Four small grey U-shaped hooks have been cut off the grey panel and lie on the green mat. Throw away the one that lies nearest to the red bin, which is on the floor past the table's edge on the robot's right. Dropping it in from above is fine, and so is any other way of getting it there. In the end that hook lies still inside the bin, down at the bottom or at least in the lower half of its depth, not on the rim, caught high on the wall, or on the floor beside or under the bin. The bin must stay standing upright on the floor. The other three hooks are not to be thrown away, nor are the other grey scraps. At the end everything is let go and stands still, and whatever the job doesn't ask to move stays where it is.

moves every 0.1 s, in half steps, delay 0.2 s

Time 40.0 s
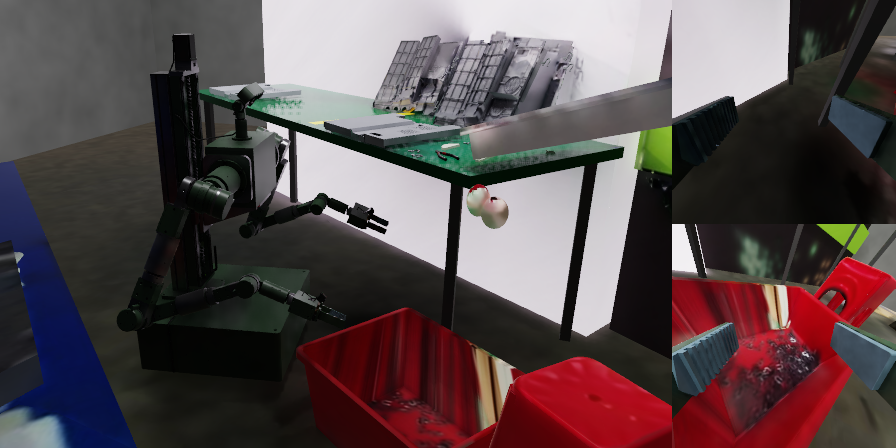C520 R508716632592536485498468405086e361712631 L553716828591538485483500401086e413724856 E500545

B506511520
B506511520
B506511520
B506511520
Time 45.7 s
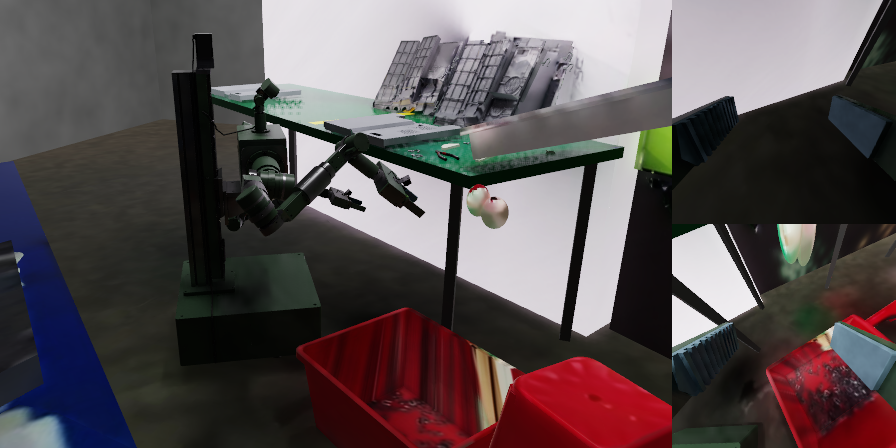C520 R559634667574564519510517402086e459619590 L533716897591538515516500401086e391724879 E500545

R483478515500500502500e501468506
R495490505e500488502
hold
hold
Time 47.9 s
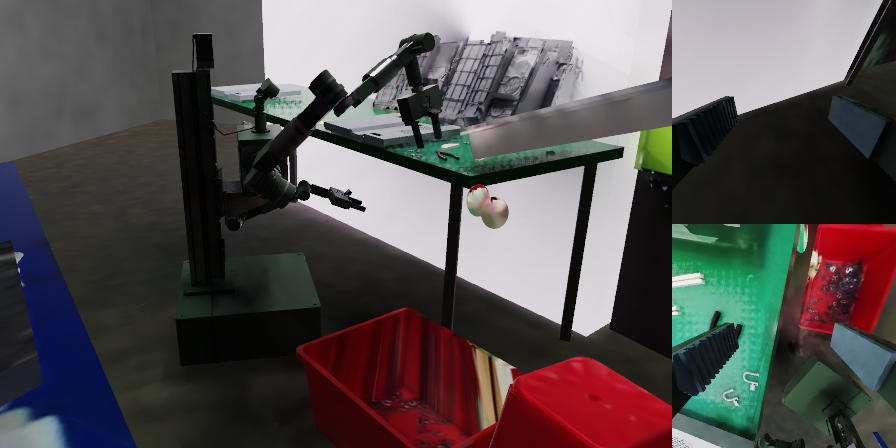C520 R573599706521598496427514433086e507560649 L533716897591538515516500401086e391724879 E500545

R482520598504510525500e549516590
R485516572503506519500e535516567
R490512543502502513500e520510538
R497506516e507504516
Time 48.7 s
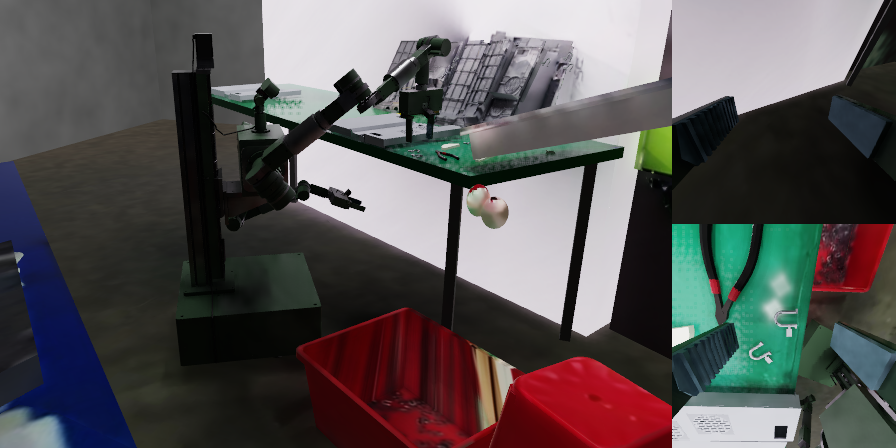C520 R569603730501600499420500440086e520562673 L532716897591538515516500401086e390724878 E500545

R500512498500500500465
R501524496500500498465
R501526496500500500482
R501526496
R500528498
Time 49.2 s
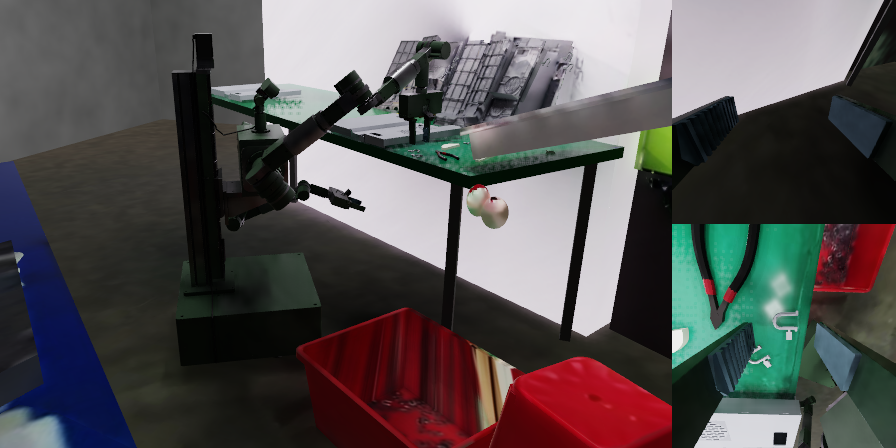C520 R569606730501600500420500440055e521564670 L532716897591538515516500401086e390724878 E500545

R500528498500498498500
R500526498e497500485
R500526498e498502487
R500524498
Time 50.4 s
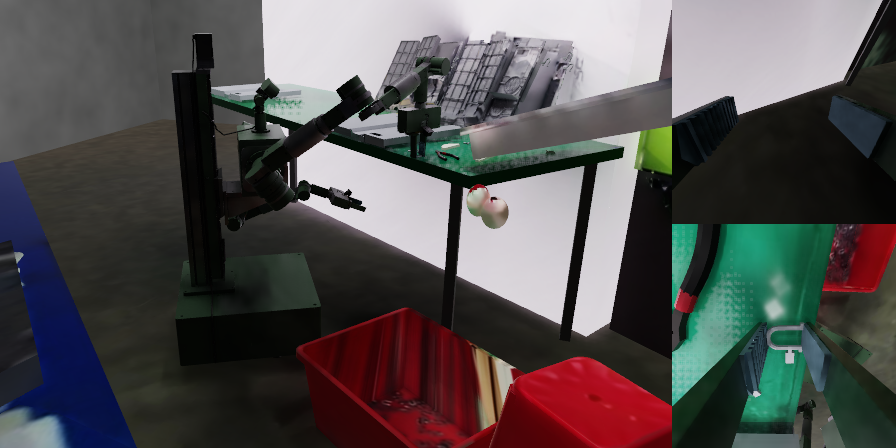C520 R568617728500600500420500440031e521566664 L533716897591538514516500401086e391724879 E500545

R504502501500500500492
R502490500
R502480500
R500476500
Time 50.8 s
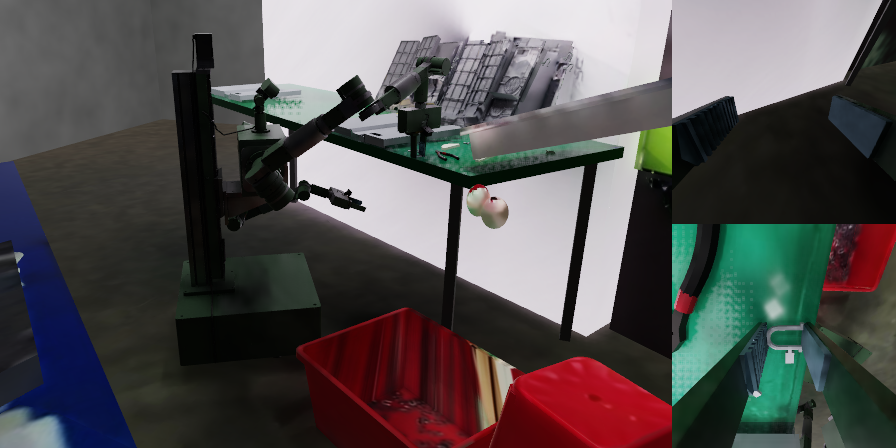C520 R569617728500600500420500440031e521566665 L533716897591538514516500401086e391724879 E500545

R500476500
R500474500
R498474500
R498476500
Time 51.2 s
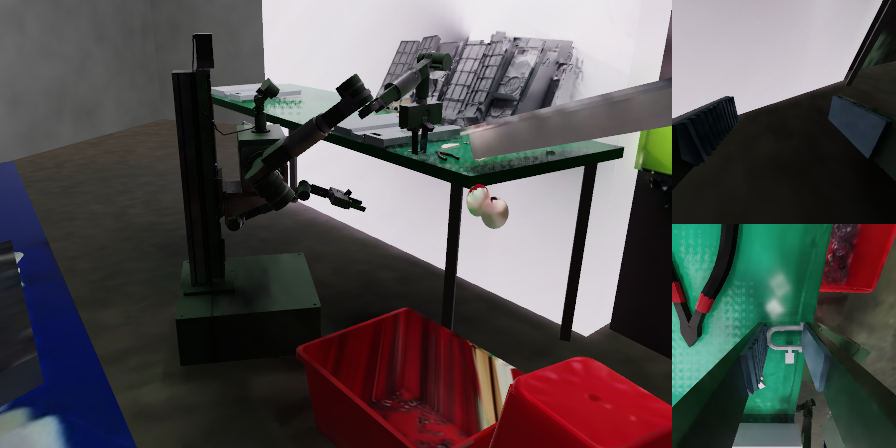C520 R569612728500600500420500440031e521565667 L533716897591538514516500401086e391724879 E500545

R500476500
R498474500
R498474500
R498476500
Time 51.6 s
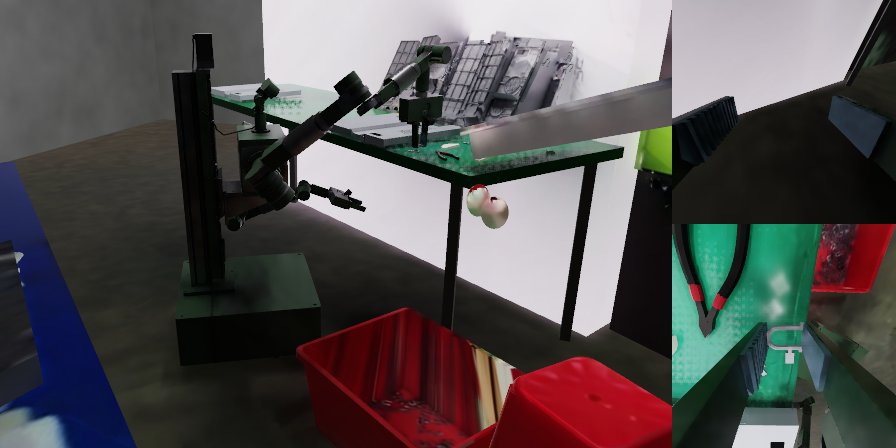C520 R569607728500600500420500440031e520563669 L533716897591538514516500401086e391724879 E500545

R498476500e484480511
R500486500e486484508
R500496500
hold
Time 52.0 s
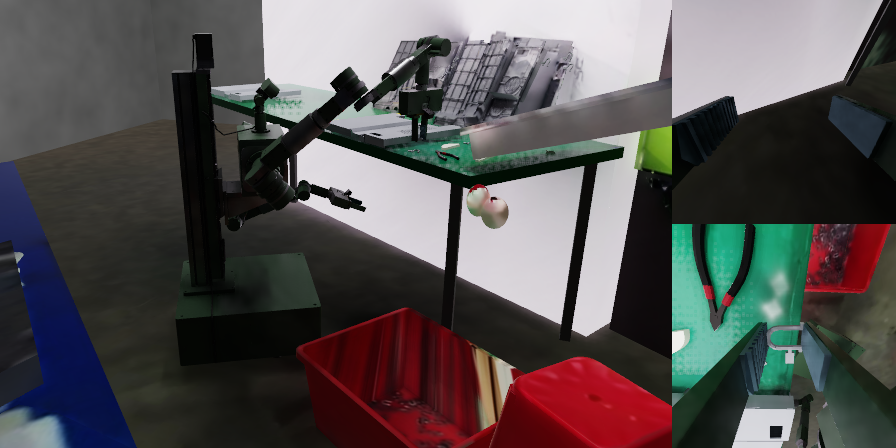C520 R568601728500600499420500440031e518560671 L533716897591538514516500401086e391724879 E500545

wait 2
R520492455498512498490e494500479
R559474330495544493490e478500427
R575462186493580493490e459508369
R540478288497554495490e471508413
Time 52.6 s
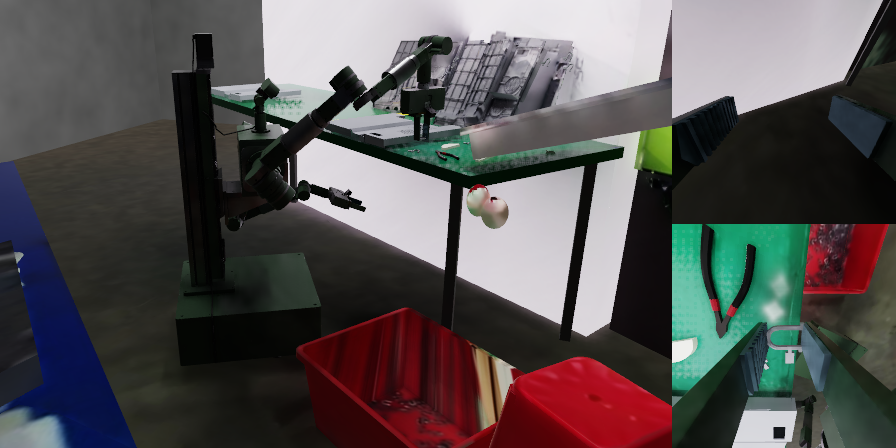C520 R575600714502600498413501451031e515560665 L532716898591538515516500401086e391724879 E500545

R501492254498560500490e462516401
R461504138497590508490e439530363
R464510268501560506490e461524413
R446518333501544506490e465522435
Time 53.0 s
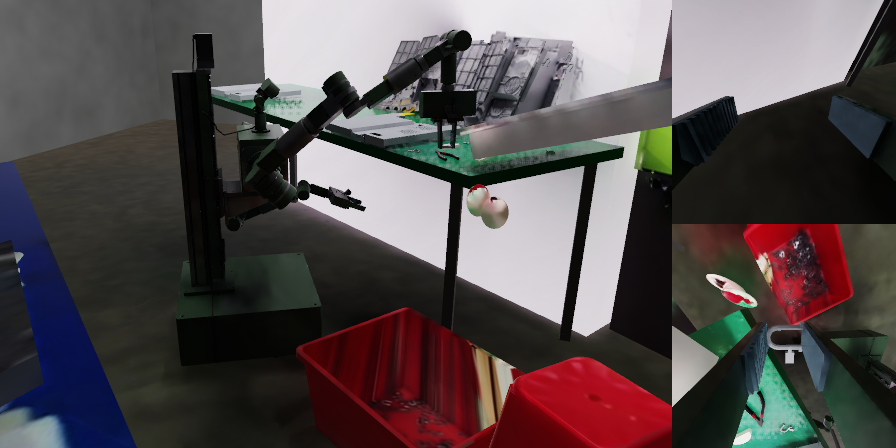C520 R577597647499600493400500507031e508563644 L531716898591538515517500401086e390724879 E500545

R439522339501544508490e464522439
R466514417501522504490e481514468
R494502489
hold
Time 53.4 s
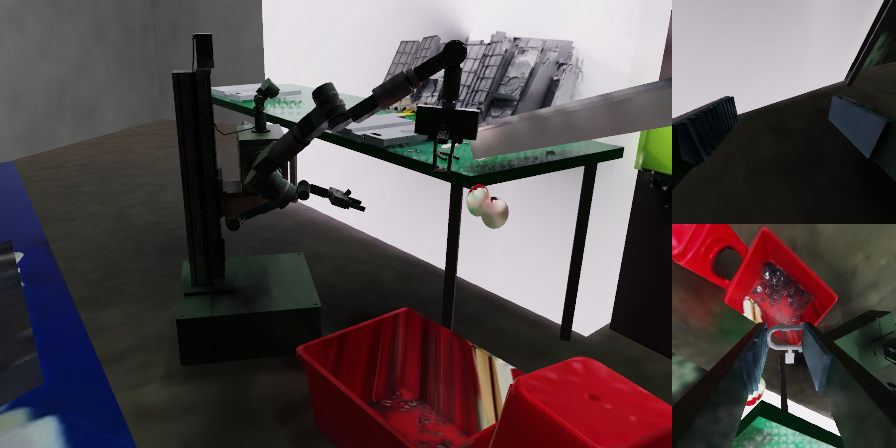C520 R567600619493600495405495532031e501567630 L532716897591538515516500401086e391724879 E500545

hold
hold
hold
R500500500500500500535
R500500500500500500535
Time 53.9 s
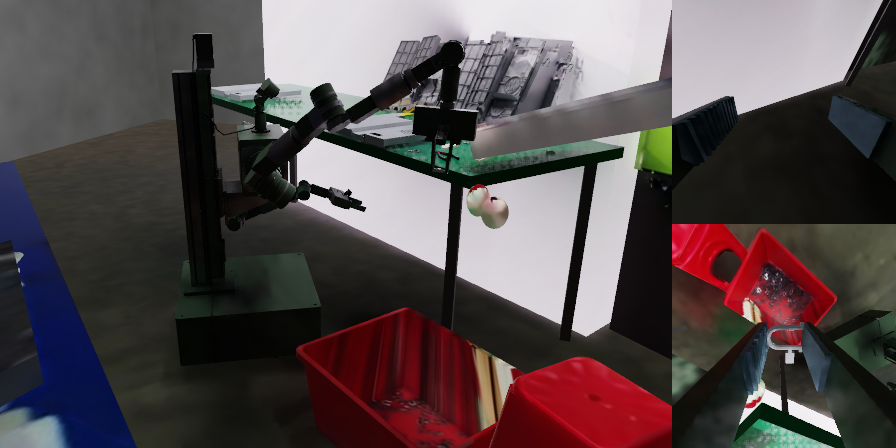C520 R567600618493600495406495533031e500568629 L533716897591538514516500401086e391724879 E500545

R500500500500500500520
hold
hold
hold
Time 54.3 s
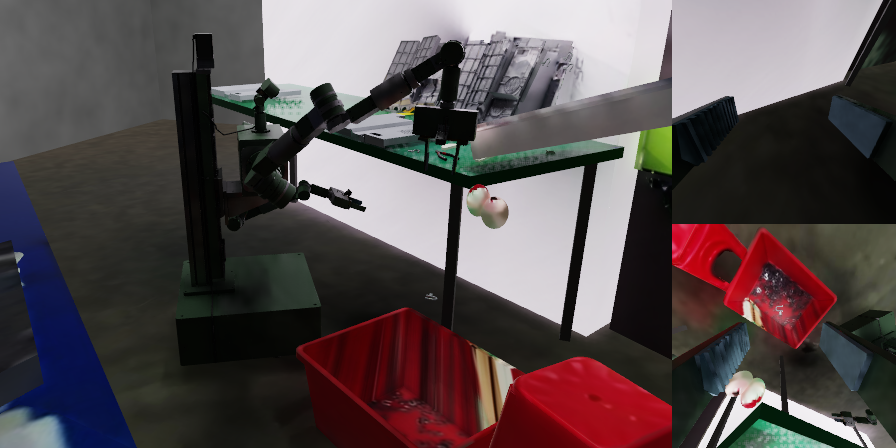C520 R567600618493600495406495533065e500568629 L533716897591538514516500401086e391724879 E500545

hold
hold
hold
hold
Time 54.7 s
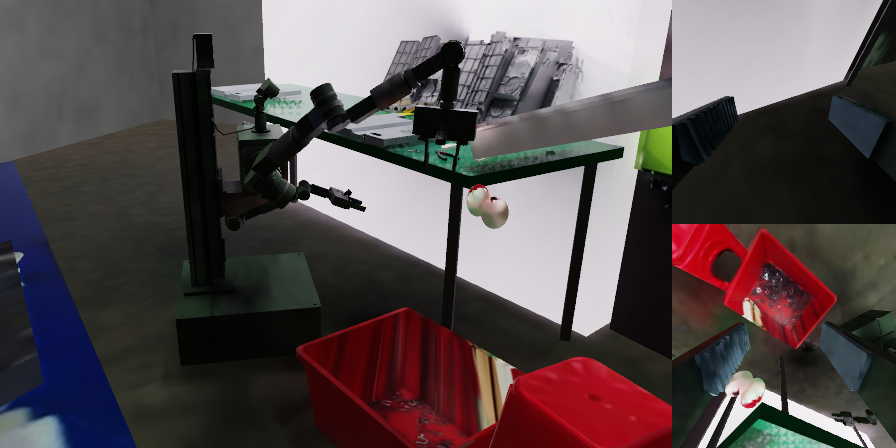C520 R567600618493600495406495533065e500568629 L533716897591538514516500401086e391724879 E500545

hold
hold
hold
hold
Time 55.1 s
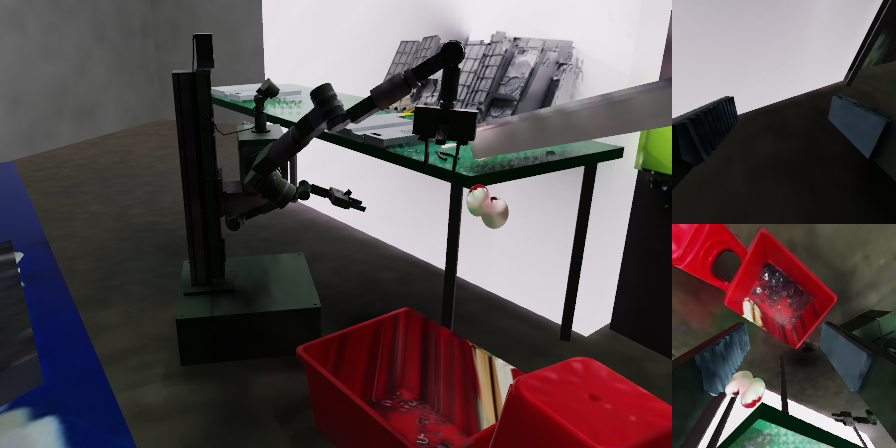C520 R567600618493600495406495533065e500568629 L533716897591538514516500401086e391724879 E500545

hold
hold
hold
hold
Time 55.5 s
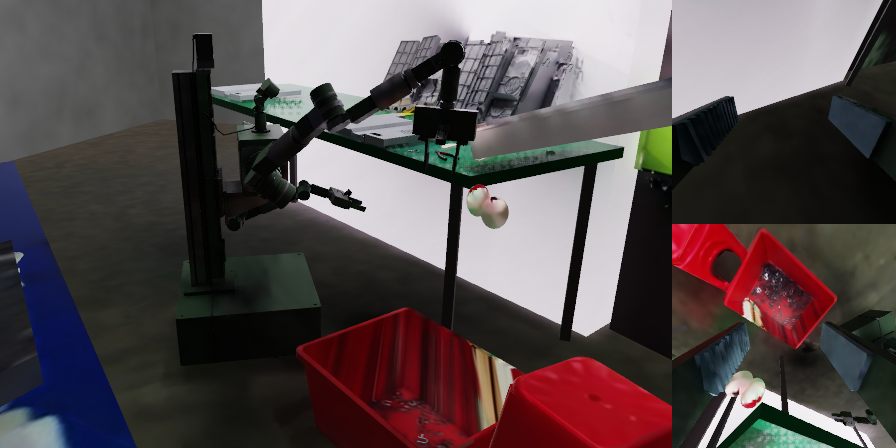C520 R567600618493600495406495533065e500568629 L533716897591538514516500401086e391724879 E500545

done
